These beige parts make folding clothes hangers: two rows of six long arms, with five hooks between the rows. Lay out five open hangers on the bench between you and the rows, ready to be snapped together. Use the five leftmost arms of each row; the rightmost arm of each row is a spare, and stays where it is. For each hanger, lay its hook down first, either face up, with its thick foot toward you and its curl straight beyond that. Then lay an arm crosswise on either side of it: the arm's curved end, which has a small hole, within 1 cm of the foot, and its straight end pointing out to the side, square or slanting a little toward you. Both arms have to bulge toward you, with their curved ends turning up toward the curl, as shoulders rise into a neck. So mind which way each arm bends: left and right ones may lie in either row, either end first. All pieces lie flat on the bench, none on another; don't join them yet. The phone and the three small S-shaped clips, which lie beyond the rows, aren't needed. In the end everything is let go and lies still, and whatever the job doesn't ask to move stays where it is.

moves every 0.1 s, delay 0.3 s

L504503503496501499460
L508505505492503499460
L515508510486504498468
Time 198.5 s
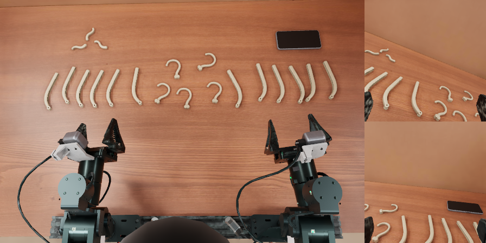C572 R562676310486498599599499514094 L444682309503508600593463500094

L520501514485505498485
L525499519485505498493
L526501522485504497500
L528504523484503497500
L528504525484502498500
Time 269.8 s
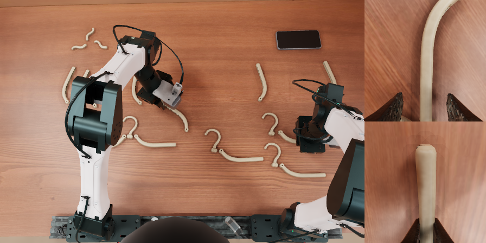C572 R585730309501600501496501400011 L484729340532592477442500419039

R497506497 L499506495
R498506497 L499506495
R498506497 L499506495
R498504498 L499505495
R499502499 L499503496
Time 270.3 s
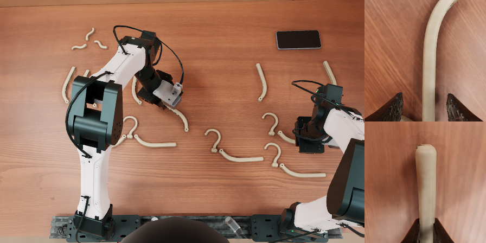C572 R585730309501600501496501400011 L484729340532592478442501419039

L500501498
hold
hold
hold
R500500500500500500529 L500500500500500500461
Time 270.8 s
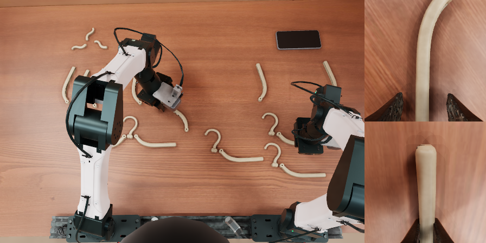C572 R584732308500600499496499400011 L484730339532592476441499419039

R500500500500500500529 L500499500500500500461
R500500500500500500520 L500499501500500500487
L500499501501500500491
L500500501501500500491
L500499500500500500490
R502491506503500499500 L501485506503500499491
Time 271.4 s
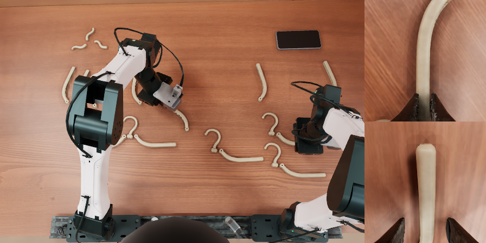C572 R584732308500600499496499400038 L484730339532592476441500419011

R503481513505500498500 L503472512507500498491
R503469513506499499500 L503458512507498498491
R503458514507498499500 L503445512506497498491
R501451514510494499500 L504433513507493498491
R498450514512491500500 L505428514507488498491
R492455513513486500500 L505434511504482498491
R488459514514483501500 L506442509502478497491
R483464512514480501500 L506448505500475497491
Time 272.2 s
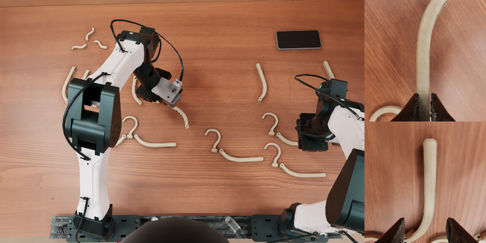C572 R584720309499600502499502400038 L483718339532592476444498417011

R481466511515478502500 L506449503498473496491
R479467510515477502500 L506449503497472496491
R478470507514477502500 L506450503496472495491
R478474505513476501500 L506454502495471495491
R478477503513476501500 L506458501494471496491
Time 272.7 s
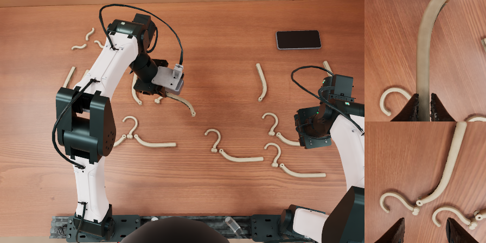C572 R578709312495598517520518404038 L485705338536591481467493406011

R477480503513476501500 L505461499493471496491
R477482502513476501500 L504464497491471496491
R477484503513476500500 L504466496490472496491
R478484504514476500500 L503469495489472496491
R477484504515476499500 L503469496490472495491
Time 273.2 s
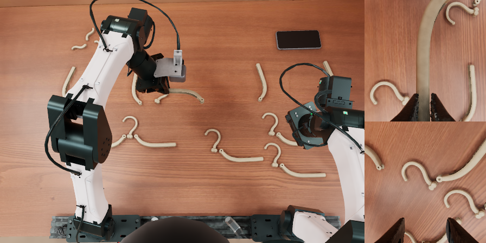C572 R569701313487595529545532417038 L487697338542589483498482402011

R477484504515476499500 L502468496490472495491
R477484503516476499500 L502468497491472495491
R478485504516477499500 L502469497491472495491
R477486503517477499500 L502471497490472494491
R477487503517476498500 L502472497490473494491
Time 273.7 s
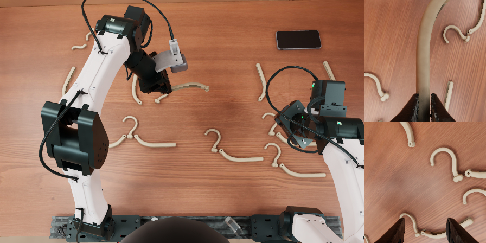C572 R561697316477589540566544439038 L488691336548586484527468409011

R477488502517476498500 L502474497489473494491
R477488502517476497500 L502474497489473494491
R477490501517477497500 L501475497489474493491
R476490501518477497500 L501476497489474493491
R477491501518477497500 L501478497488474493491
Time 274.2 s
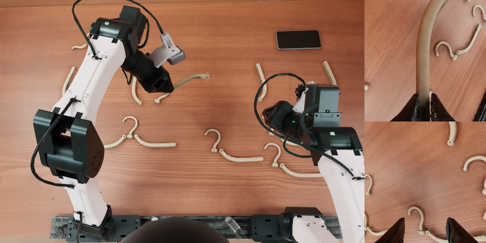C572 R552693318467580550579552469038 L490688334555583488552455427011

R477492501518477497500 L501479496487475493491
R477493500519477496500 L501480496487475493491
R477493500519478496500 L501480496487476492491
R477494500519478496500 L501480496487476492491
R477494500520478496500 L501480496487476492491
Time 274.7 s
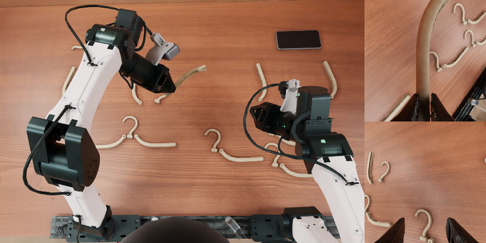C572 R544692321455569556585553503038 L491686333561579491567443452011

R477496499520478496500 L501481496486477492491
R477498498519479495500 L501482496486477492491
R477499498518479495500 L501482497486477492491
R477500499518479495500 L501482496485477492491
R478500499519479495500 L501482496484478492491
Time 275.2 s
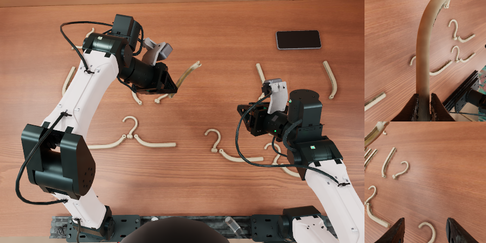C572 R535690323443556560582543537038 L492685332567574495572433482011

R477500498520480495500 L501482496484478491491
R477500498520480495500 L501482496484479491491
R478500498520480495500 L500482495484479491491
R478500498521481495500 L500482496484480491491
R478500497521481495500 L500482496484480491491
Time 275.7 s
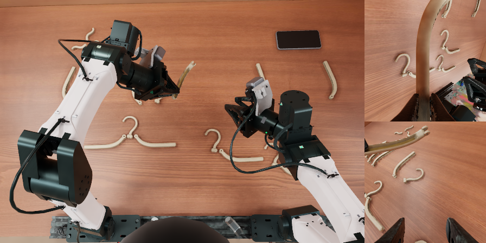C572 R526690325432544558572526565038 L493685331572569498568428514011

R478501497521481495500 L501483496483480491491
R478501497521482495500 L501483496483481491491
R478501497522482495500 L500483496482481491491
R478501497522482496500 L500483496482481491491
R479501497522483496500 L500483496482482491491
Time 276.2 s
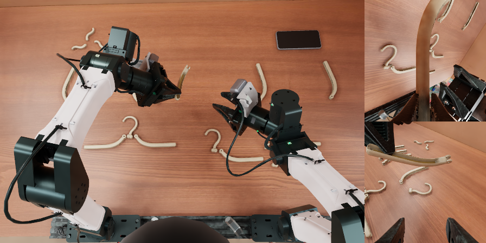C572 R518689327421531553556501583038 L495685329577563501557430543011

R481500497521484496500 L500482496483483491491
R485498497517487497500 L499483496487487492491
R487495499517489498500 L499483497489488493491
R488492501517490499500 L499484498490489493491
R488492501516490499500 L498484498490489493491
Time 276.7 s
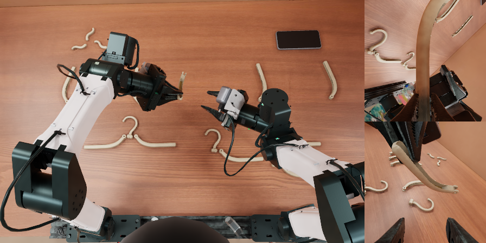C572 R511691327413523544539478589038 L496685328581558503541439568011

R490491502514491499500 L498484497492491494491
R489489503516491499500 L498484498491491494491
R489488503518490500500 L498484498491491493491
R491490503514492500500 L498484499493492494491
R493491502511493500500 L497485498495493495491
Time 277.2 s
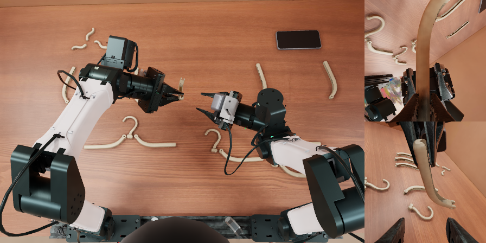C572 R507692327410519539531465588038 L496685327583555504532446578011

R493490502511494500500 L497484499496494495491
R495489503509495501500 L497484499498496496491
R496491502507497501500 L497485500500497496491
R497491502505498501500 L497485500501498497491
R497491503504498500500 L497485500501498497491
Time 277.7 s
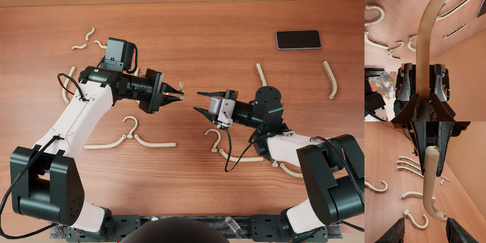C572 R505691327407514534524453585038 L497684327585553505524453585011

R497492503504498500500 L497485500502498497491
R498493502503498500500 L498487499502498498491
R499495501 L499492499
R499497500 L499498500
R500498500
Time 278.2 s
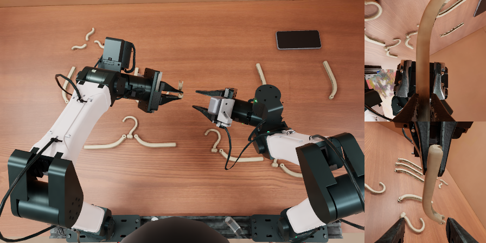C572 R504690328406513533523450584038 L496681327586551507521452585011

hold
hold
hold
R500498501
R500498501
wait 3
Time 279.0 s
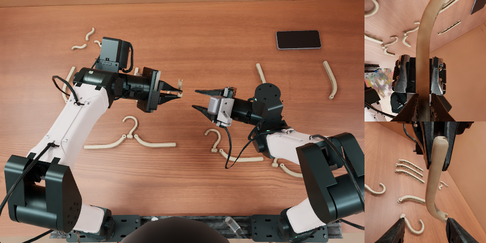C572 R504689328406513532522450584038 L496680327586550508520452585011

R495499502500501501500
R490499504499501501500
R485500507498502501500
R485503511496503501500
R488508512495504501500
R490509512495504501500
R492509511495504500500
